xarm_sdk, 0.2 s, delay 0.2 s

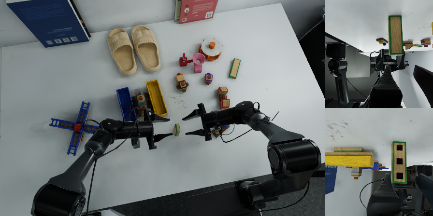R 279 -121 87, 3 86 -51, -100 2 -2, 51. L 281 -41 129, -1 -88 -47, 100 -3 4, 47. Camera 118 13 930, 29 -6 -96, -19 -98 0
right.set_servo_cartesian([278.7, -121.2, 86.6, -177.3, 59.5, -89.1])
right.set_gripper_position(436)
left.set_servo_cartesian([280.6, -40.7, 128.8, 175.3, 62.1, 83.9])
left.set_gripper_position(397)

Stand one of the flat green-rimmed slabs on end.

right.set_servo_cartesian([277.4, -120.2, 83.2, -180.1, 59.8, -92.0])
right.set_gripper_position(443)
left.set_servo_cartesian([280.4, -40.8, 129.0, 175.3, 62.1, 83.9])
left.set_gripper_position(403)
